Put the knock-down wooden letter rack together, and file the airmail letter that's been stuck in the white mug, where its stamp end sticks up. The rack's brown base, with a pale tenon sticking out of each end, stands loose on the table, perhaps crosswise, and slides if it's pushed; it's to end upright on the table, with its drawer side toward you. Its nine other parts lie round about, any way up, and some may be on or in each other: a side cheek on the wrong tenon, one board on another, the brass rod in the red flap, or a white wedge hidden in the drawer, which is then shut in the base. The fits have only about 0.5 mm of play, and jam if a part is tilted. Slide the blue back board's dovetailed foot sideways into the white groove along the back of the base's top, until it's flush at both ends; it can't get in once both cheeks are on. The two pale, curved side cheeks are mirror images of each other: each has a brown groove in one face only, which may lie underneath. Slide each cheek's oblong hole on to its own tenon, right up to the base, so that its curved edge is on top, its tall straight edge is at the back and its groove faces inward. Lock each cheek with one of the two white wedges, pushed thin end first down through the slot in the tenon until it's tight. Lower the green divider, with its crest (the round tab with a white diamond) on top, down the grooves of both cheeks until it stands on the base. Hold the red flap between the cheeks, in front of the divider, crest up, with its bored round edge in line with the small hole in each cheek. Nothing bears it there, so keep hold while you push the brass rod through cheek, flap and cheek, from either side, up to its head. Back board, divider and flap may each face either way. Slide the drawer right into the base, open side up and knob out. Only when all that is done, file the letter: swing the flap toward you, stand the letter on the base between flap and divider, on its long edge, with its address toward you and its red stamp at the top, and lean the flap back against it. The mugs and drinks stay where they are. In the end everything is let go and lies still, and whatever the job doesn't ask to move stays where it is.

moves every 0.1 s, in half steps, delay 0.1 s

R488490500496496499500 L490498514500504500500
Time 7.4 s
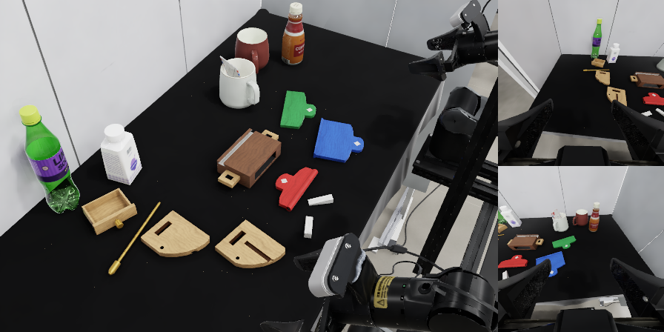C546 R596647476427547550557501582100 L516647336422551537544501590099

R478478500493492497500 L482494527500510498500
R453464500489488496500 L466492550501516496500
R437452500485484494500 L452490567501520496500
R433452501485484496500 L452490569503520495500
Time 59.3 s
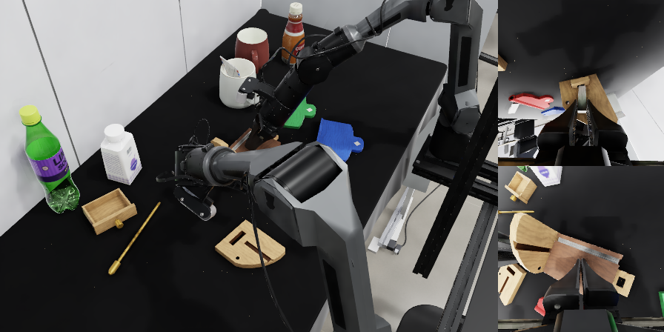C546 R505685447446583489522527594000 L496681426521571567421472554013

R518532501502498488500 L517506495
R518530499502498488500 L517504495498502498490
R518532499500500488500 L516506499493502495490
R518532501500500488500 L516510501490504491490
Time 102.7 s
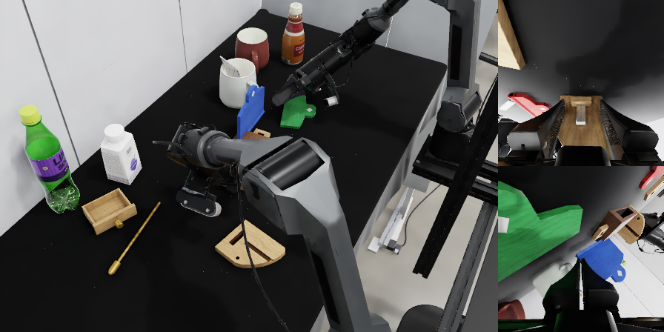C546 R521684482420549465497438421000 L494690425522587545410500544056

L507516505500502500489
L506514501500502498494
L508514499
L510514498
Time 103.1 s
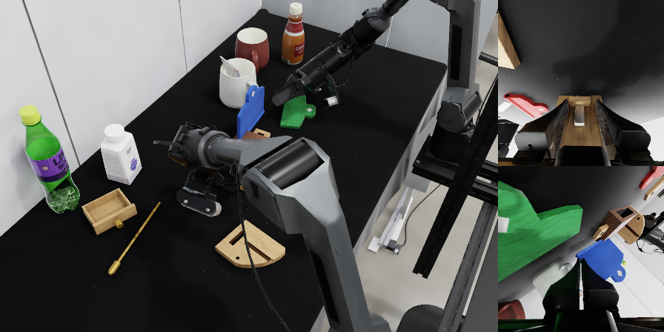C546 R521684482420549465497438421000 L494690426521586546410499544045

L508516497
L508514497498500498460
L506510497498500498460
L504508497498500498465
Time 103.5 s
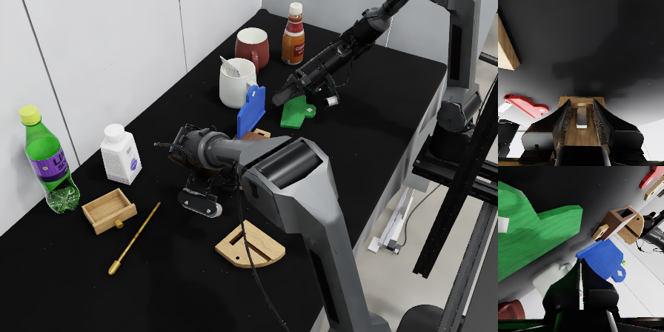C546 R521684482420549465497438421000 L495691426522586545410499544036

L504506499498500498465
L504506497498500498465
L504506497
L504506499
L502506500
L504506499
L504504499
L502504500
L502504500
L502504500
L502504500
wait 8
L501500494500502500490
L500498488500504500490
L498498488
L499500484500508500490
L500500478500510500490
L501500471500514500490
L501500471500514500490
L503500469500516500490
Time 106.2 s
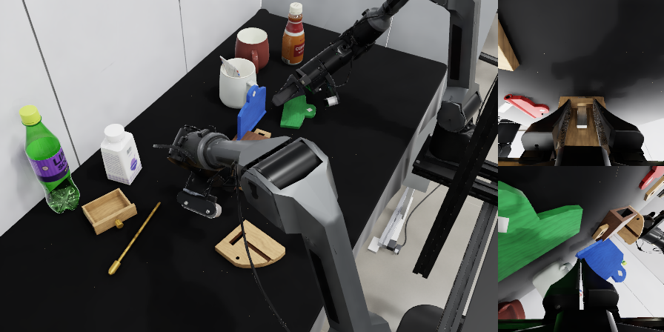C546 R521684482420549465497438421000 L495691426523586546411499546036

L505500467498516500490
L505500469498514500490
L503500471498512500490
L504500473498510500490
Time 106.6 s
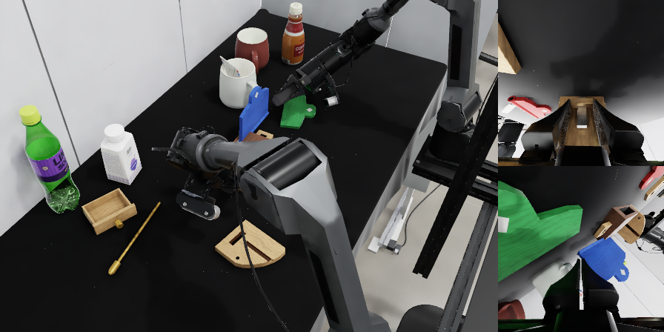C546 R521684482420549465497438421000 L495691425524585546412499548036

L504500473496510501490
L504500473496510503490
L502498477498510502490
L501500484498506500490
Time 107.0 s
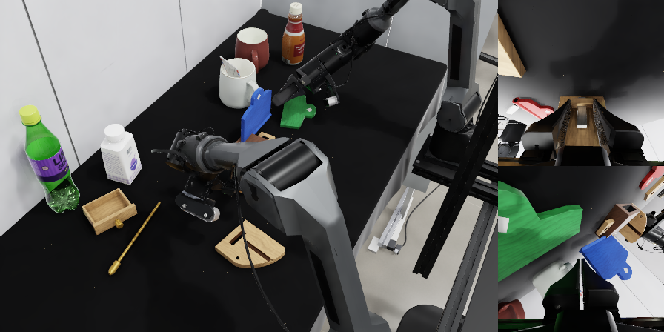C546 R521684482420549465497438421000 L496691423525585545414499550036

L501500492
hold
hold
hold
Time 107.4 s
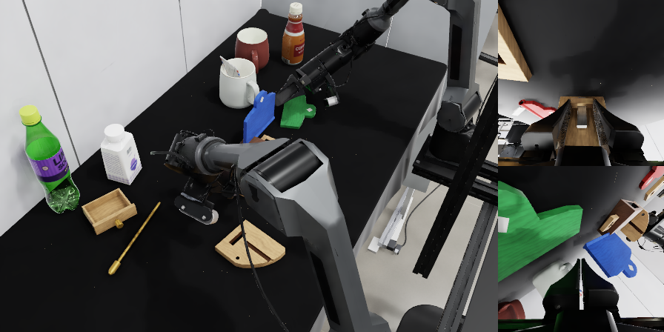C546 R521684482420549465497438421000 L496691422526586545415499552036

R497502496
R496504490
R493504485500502498500
R489504482
R487500482
R485498484
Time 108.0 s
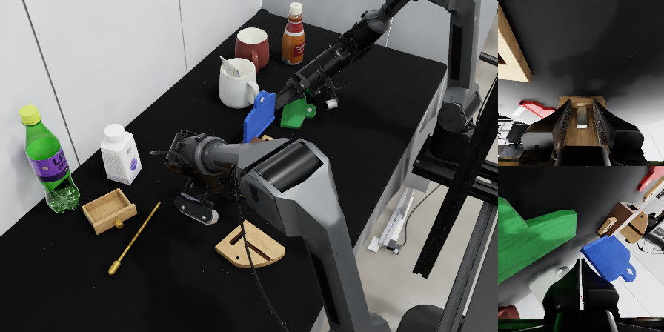C546 R520684479421550464496438421000 L496691422526586544415499552036

R488498486
R488500486
R487500484
R484498478
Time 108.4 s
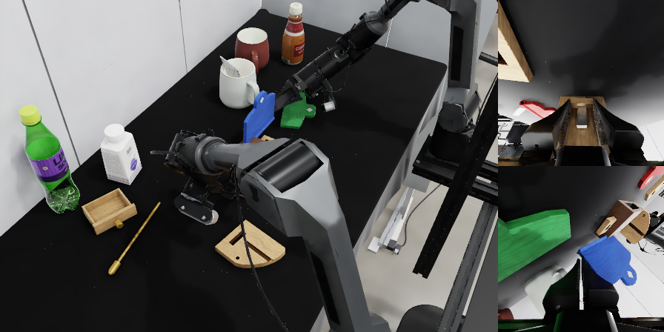C546 R519685477421551466494439421000 L496691421526586544415499552036

R483498472
R483496468
R485496468 L501500504
R486496464496496503500 L501500508
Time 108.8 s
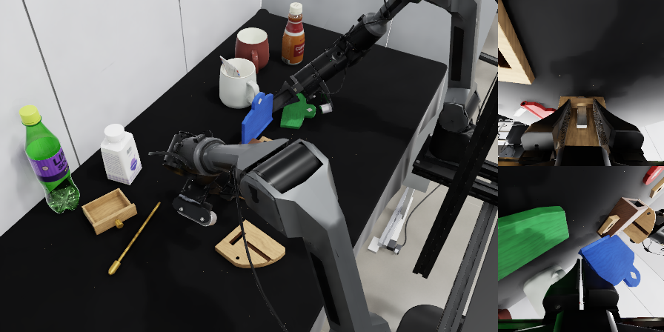C546 R517685477420552469492440421000 L495691420526586544414499552036

R485496460496494503500 L504500510
R485494458496492503500 L504500510
R487494458497490505500 L506500509
R487494456495490505500 L506500509
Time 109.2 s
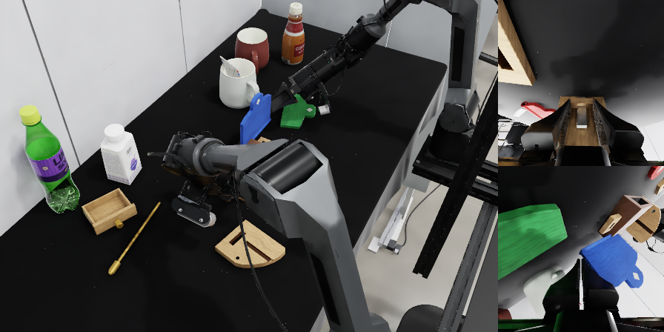C546 R516685477420553471489440420000 L494691420525586543414499551036

R489492455495488505500 L506500509
R489492455495488505500 L506500509
R491492455495486505500 L506500509
R491492455495486505500 L506500511
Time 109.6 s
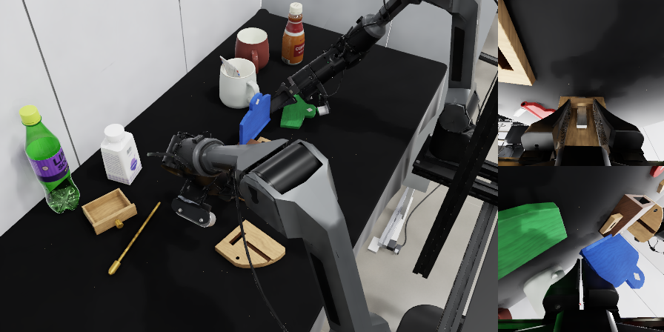C546 R516685477420553472488440420000 L494691420525586543414499551036

R491492455495486505500 L506500509
R491492455495486505500 L506500509
R491492455495486505500 L506500509
R491492455495486505500 L506500509
R491492455495486505500 L506500509
R491492455495486505500 L506500509
R491492455495486505500 L506500509
R491492455495486505500 L506500509
R491492455495486505500 L506500509
R491492455495486505500 L506500509
R491492455495486505500 L506500509
R500500500500500500500 L506500509
L506500509
R499500496 L506500509
R499500494 L506500509
R499498494 L506500509
R501498492 L506500509
R500496486 L506500509
R497494482 L506500509
R495494481 L506500509
R495494483 L506500509
R493496481 L506500509
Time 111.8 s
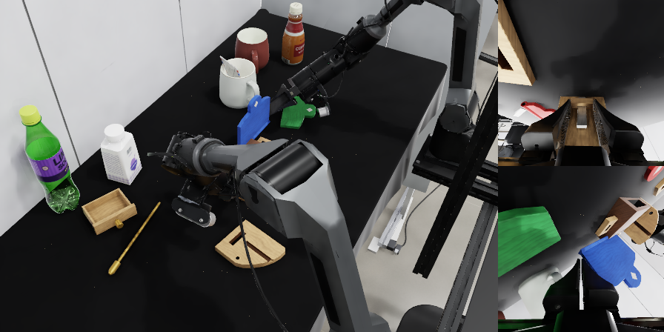C546 R515684474420553471490441420000 L494691420525586544414499551036

R491496479 L506500509
R487496480 L505500507
R487496482 L503500508
R488496488 L505500507
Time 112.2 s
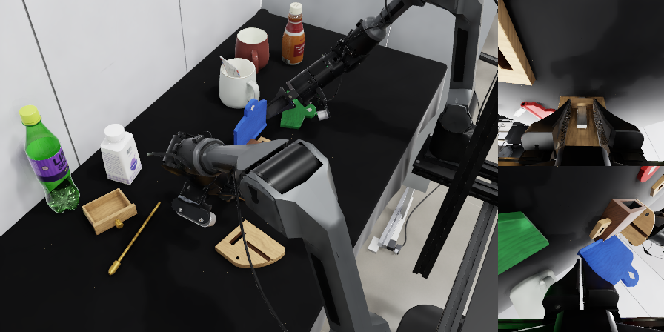C546 R514684470420553471490440421000 L494691420525586544414499551036

R488496490 L503500508
R486496490 L503500508
R487494492 L503500508
R487494494 L503500506
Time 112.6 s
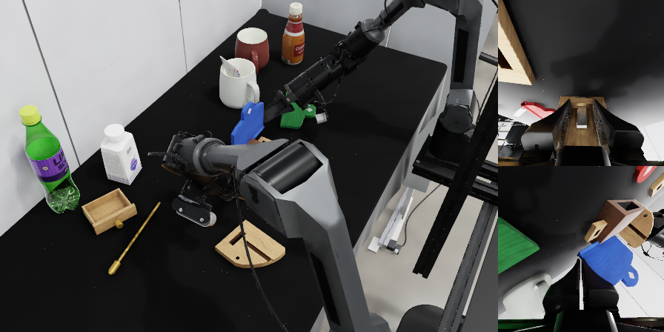C546 R513684467421553470489440421000 L494691420525586544414499551036

R487492496 L503500506
R488492500 L503500506
R488492502 L503500506
R490492504 L501500506
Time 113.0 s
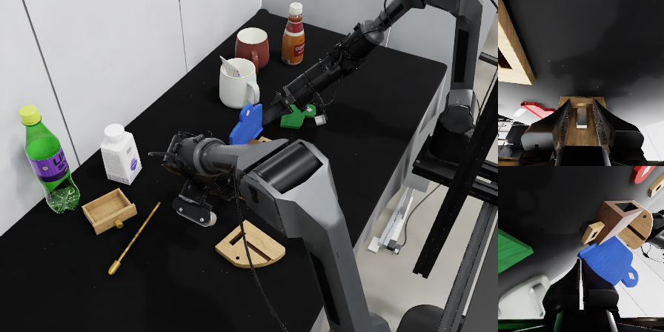C546 R513684466421554471489440421000 L495691420525586544414499551036

R491492506 L501500506
R491492506 L501500506
R491492506 L501500506
R493494505 L501500506
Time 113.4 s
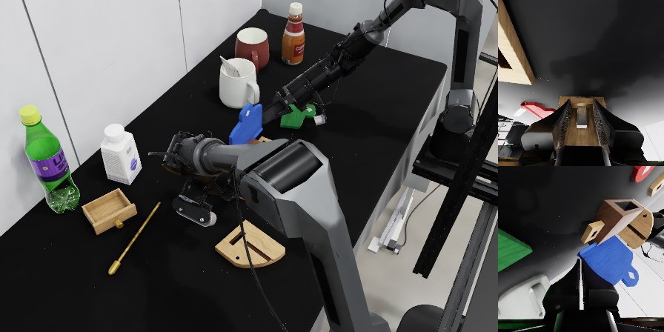C546 R512684466421553471489440421000 L495691420525586544414499551036

R496496503 L501500506
L501500506
L501500506
L501500506
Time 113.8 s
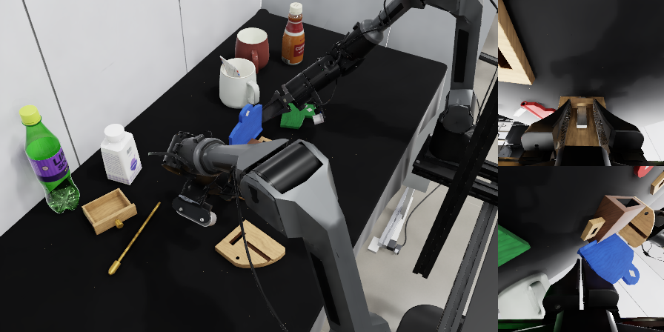C546 R511683467420553472489441420000 L495691420525586544414499551036

L501500506
L501500506
L501500506
L501500506
R497500492 L501500506
R493500485 L501500506
R488500476 L501500506
R483500470 L501500506
R481500469 L501500506
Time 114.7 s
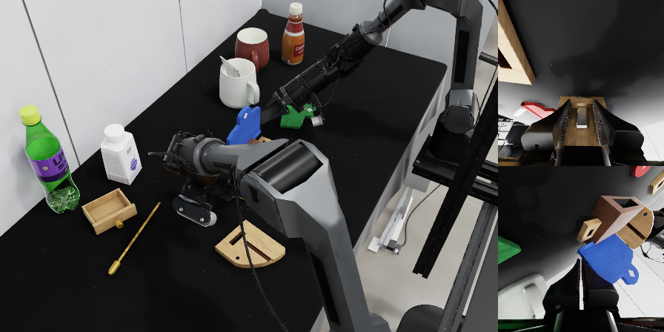C546 R510683464420553472489441420000 L495691420525586544414499551036

R483502470 L501500506
R486504476 L501500506
R489506480 L501500506
R491508483 L501500506
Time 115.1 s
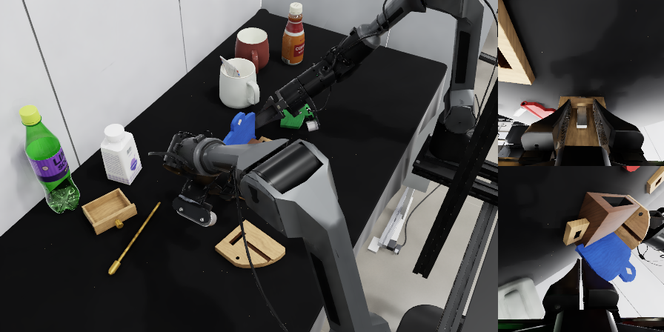C546 R507682459419552472490441420000 L495691420525586544414499551036

R493510483 L501500506
R496512487 L501500506
R496512488 L501500506
R494512489 L501500506
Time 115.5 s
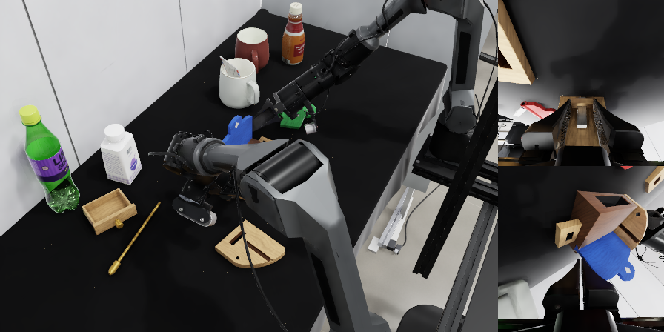C546 R506682457419552472490441420000 L495691420526586544414499551036

R496512488 L501500506
R496510488 L501500506
R498510488 L501500506
R498510488 L501500506
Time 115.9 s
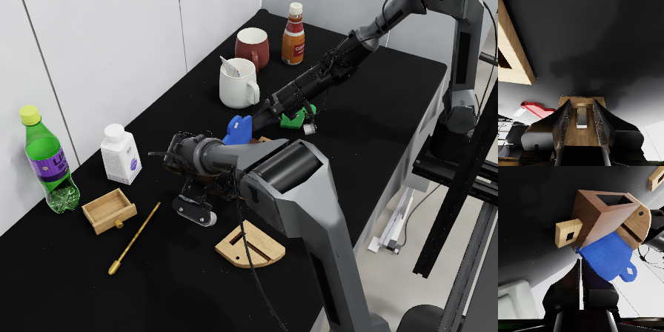C546 R506682457419553474488442420000 L495691420526586544414499551036

R498508486496496499500 L501500506
R498508486496496499500 L501500506
R498506488 L501500506
R500504488 L501500506
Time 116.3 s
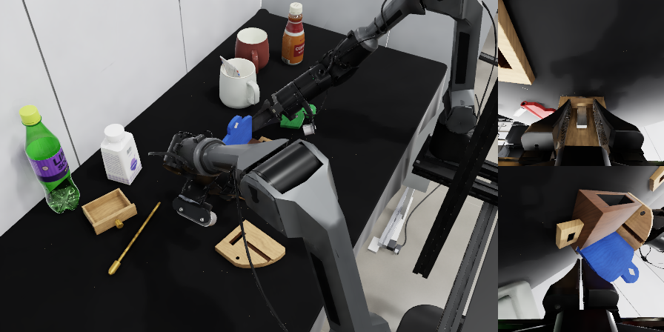C546 R505683458419553474487441420000 L495691420526586544414499551036

R500502488 L501500506
R500500488 L501500506
R500500488 L501500506
R500498490 L501500506
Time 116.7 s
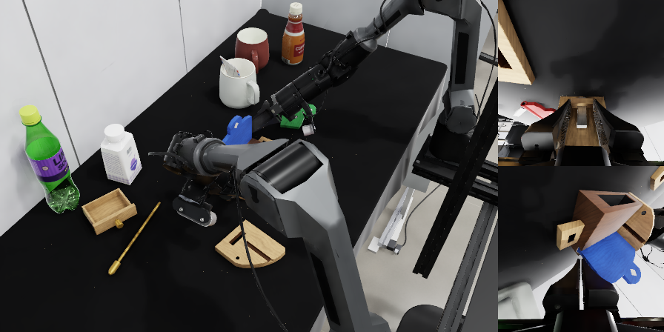C546 R505683458420553474487441421000 L495691420526586544414499551036

R500498490 L501500506
R500498490 L501500506
R500498490 L501500506
R500498490 L501500506
R500498490 L501500506
R500498490 L501500506
R506498497 L500500502500500500521
R509496507500498502500 L500500500500500500521
R519494515500500500500 L495492497500500500518
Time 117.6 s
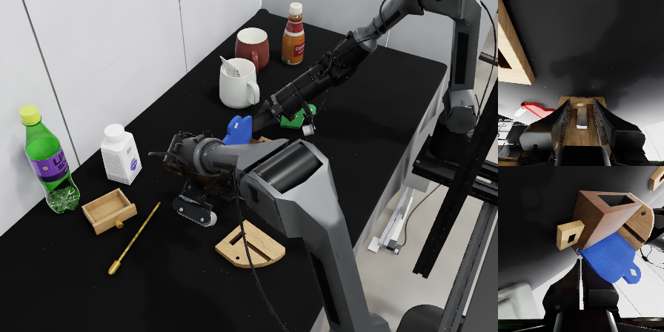C546 R505683457420553472488440421000 L496693420527587542415501553053

R529490528 L481474495
R541482538498508498500 L471448486505496505500
R549472549497514496500 L466428479505496505500
R543470554495522495500 L461414470506498511540
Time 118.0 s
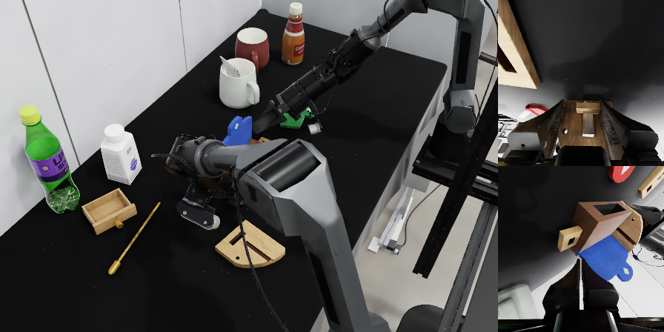C546 R509682457421553469490439421000 L497693419529587540416503554056

R537472551493526493500 L464406463504502513540
R529476554490534491500 L470422464503506518529
R526480559488540490500 L480438467503508520509
R526480561484544490500 L485452470502512526500
